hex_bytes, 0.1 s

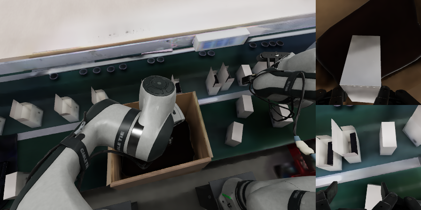R 472 644 450, 0 91 41, 100 1 -2, 80. L -21 614 142, -6 99 -11, 93 2 -37, 49. Camera 852, 0 89 45, 100 0 0

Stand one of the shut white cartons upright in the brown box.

80E84D87F8008008001AE7DB7ED8157D8779774733
